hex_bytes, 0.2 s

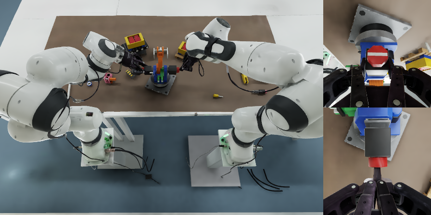R 99 849 633, -42 91 -1, 0 0 100, 0. L -102 848 632, 71 71 3, -3 -1 100, 39. Camera 982, -2 91 42, 100 2 0

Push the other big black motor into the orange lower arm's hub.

822803811800800800FFF7EC7FE817800800800FFF
